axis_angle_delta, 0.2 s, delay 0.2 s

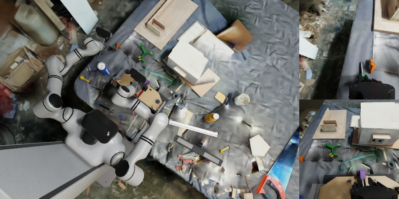R 393 16 144, 48 1 -88, 2 -100 0, 26. L 477 374 17, 39 9 -92, 20 -98 -1, 10. Camera 179 -200 1321, 14 11 -98, 63 -78 0

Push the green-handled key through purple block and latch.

right position: -1.0 -4.1 1.0; rotation: 0.15 0.42 0.89 4.2; gripper: 2.7
left position: -0.1 0.0 1.9; rotation: 0.07 0.96 -0.25 0.1; gripper: 0.0
